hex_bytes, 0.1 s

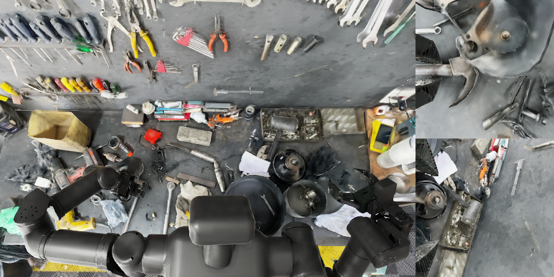R 462 926 210, -29 57 77, 93 -3 37, 95. L -348 1259 181, -1 100 0, 96 1 -27, 21. Camera 1273, -1 94 34, 100 1 0

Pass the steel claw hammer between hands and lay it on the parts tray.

8008008008008008000008047FE7EC7F48077FFFFF
